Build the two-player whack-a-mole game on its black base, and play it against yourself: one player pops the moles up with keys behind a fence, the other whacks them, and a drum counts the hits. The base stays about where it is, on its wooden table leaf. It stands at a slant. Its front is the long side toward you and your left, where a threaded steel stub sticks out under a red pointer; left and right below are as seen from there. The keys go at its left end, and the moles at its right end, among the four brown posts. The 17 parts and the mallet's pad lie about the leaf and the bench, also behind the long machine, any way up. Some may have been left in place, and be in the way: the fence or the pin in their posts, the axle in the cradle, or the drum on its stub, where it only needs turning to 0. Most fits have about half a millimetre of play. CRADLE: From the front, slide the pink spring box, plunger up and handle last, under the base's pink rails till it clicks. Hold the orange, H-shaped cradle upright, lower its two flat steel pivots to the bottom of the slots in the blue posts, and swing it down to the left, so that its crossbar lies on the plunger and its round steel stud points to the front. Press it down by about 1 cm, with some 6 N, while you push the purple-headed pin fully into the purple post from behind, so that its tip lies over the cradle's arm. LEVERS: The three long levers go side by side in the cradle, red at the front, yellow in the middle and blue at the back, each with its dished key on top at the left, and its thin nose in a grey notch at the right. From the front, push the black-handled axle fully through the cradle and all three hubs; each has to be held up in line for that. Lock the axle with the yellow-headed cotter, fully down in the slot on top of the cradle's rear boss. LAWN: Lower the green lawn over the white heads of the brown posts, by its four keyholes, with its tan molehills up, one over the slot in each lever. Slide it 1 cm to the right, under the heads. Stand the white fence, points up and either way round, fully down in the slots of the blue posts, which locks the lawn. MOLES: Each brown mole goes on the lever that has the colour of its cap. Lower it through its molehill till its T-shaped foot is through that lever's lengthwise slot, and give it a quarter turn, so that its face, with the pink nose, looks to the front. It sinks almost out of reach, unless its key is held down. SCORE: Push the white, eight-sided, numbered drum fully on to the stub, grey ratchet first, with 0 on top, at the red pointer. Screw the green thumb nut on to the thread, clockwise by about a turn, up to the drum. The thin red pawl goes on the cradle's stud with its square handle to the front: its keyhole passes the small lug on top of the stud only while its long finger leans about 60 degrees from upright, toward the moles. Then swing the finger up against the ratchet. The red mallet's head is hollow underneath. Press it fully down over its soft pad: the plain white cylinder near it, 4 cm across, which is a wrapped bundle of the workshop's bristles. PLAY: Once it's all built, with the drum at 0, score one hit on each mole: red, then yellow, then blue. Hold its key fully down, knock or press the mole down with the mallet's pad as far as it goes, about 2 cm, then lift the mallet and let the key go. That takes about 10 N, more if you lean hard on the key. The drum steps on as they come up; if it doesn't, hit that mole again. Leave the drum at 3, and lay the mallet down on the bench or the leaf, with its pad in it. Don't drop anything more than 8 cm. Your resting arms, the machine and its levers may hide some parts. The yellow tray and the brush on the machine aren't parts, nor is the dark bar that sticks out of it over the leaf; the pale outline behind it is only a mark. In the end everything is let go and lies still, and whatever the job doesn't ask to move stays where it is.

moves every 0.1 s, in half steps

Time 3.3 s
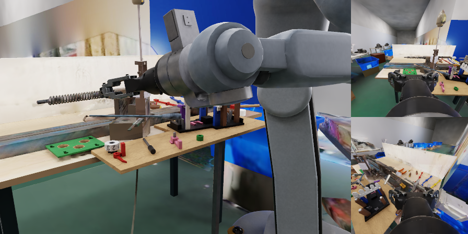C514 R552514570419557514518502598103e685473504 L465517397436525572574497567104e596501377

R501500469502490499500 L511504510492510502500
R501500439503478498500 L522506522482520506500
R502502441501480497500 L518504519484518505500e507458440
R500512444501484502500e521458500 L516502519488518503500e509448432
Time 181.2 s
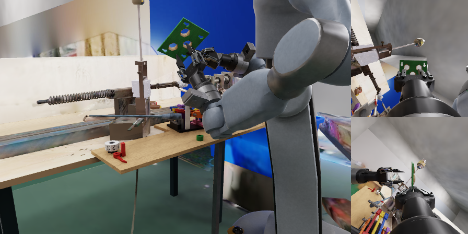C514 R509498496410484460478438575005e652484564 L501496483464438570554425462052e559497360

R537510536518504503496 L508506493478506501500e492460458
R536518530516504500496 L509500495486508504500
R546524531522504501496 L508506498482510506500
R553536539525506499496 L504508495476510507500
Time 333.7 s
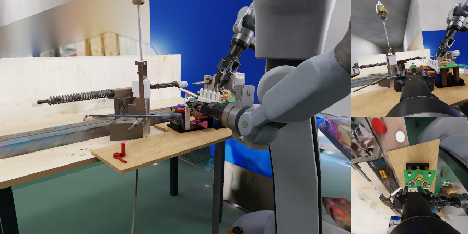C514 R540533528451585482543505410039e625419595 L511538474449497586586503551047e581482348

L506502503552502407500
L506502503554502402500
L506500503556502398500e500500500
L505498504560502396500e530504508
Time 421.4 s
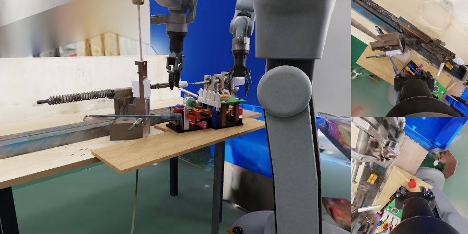C514 R561546545490598481593502463062e594393588 L494530495493599508528494596060e477445402

hold
hold
hold
hold
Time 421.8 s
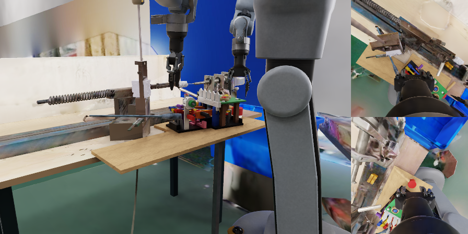C514 R561546545490598481593502463062e594393588 L494530495493599508528494596060e477445402

hold
hold
hold
hold
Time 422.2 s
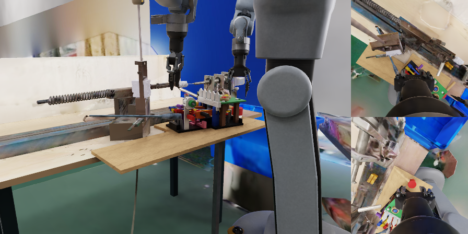C514 R561546545490598481593502463062e594393588 L494530495493599508528494596060e477445402

done
